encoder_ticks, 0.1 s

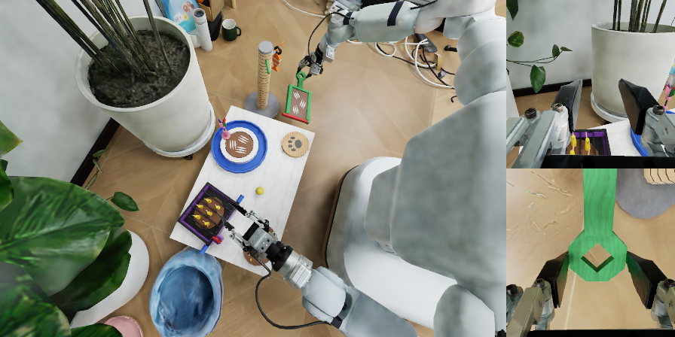R joints -64 19 7 67 -25 25 -37, 375 -615 170, 31 6 -95, 93 18 32, 54. L joints 93 -67 -35 -136 -23 16 7, 442 161 515, 94 -34 -8, -34 -94 1, 36. Camera 357 189 1068, 10 -27 -96, -94 -33 0
1325,2263,2130,2815,1768,2337,1631,54,3101,1287,1645,503,1789,2225,2126,36

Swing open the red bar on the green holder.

1252,2207,2158,2865,1814,2321,1684,13,3078,1304,1666,497,1781,2244,2145,36
